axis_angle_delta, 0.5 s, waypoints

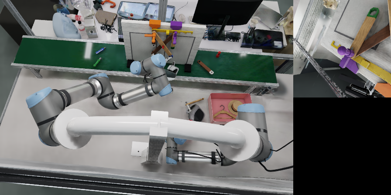R 410 -280 52, 68 44 -58, 54 -84 0, 14, tips -36 113 197, -34 144 197, -24 122 123, -46 121 109, -64 115 91. L 607 -94 419, 98 -13 -17, -22 -59 -78, 34, tips 40 106 197, 36 154 198, 26 121 119, 47 120 105, 66 113 87. Camera -203 24 1623, 40 3 -92, 8 -100 0

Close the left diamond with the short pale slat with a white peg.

right position: -0.4 -0.2 6.3; rotation: 0.96 0.27 0.00 12.6; gripper: 0.0; thumb: 0.0 0.0 0.0; index: 0.0 0.0 0.0; middle: 0.0 0.0 0.0; little: 0.0 0.0 0.0
left position: -1.8 7.0 -3.0; rotation: 0.89 0.08 -0.45 5.8; gripper: 3.7; thumb: 0.0 0.0 0.0; index: 0.0 0.0 0.0
